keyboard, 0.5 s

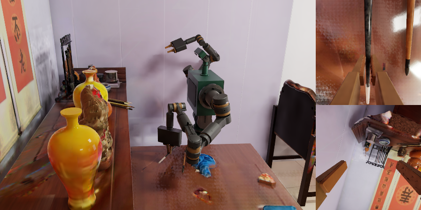R 82 362 2359, -93 35 -11, 23 30 -93, 72. L 69 833 1468, 0 100 -2, 89 -1 -46, 6. Camera 893, 0 34 94, 100 0 0

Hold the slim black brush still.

L> a11 r34 w33 k4 e20 j4 x6
